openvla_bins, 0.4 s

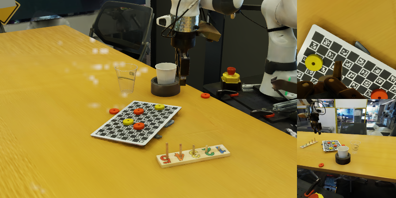R 105 -64 1258, -1 90 44, 6 44 -90, 69. Camera 614, 0 -92 -40

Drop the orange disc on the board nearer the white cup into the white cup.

93 156 128 125 142 132 208
